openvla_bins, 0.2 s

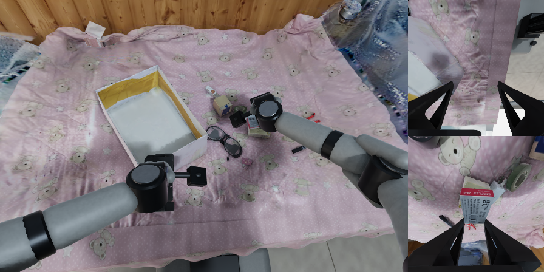R 211 -57 910, 29 26 92, -26 -90 34, 38. L -107 135 695, -4 44 90, 6 90 -44, 89. Camera 856, 6 -44 -90

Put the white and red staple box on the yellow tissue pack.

139 132 127 128 145 167 72 128 128 128 128 128 128 252
